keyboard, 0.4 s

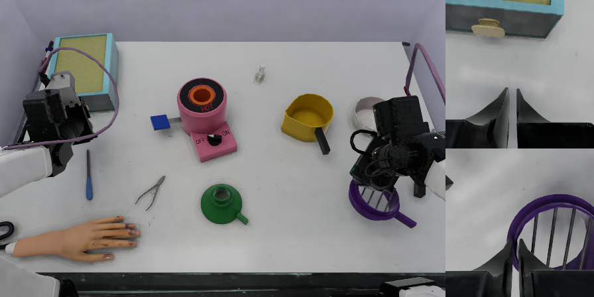R 299 628 295, 14 90 41, 84 10 -53, 4. L -331 658 453, -11 55 83, 98 -8 18, 5. Camera 727, 0 86 51, 100 -1 0

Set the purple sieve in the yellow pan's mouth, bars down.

R> a25 r19 w16 k5 e5 j8 x4 L> d33 r11 s19 i4 q1 l5
